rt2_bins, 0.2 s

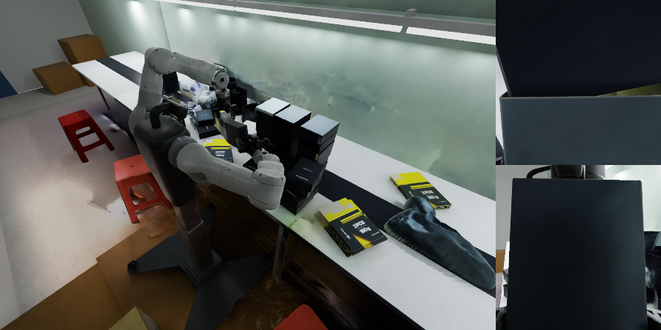R 355 -77 311, 25 97 7, 97 -25 -3, 53. L 413 112 298, -8 -17 -98, -90 44 -1, 58. Camera -295 -755 974, 52 52 -67, 69 -72 -1

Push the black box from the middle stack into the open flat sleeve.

0 126 130 129 128 127 120 215 128 128 128 128 128 128 104
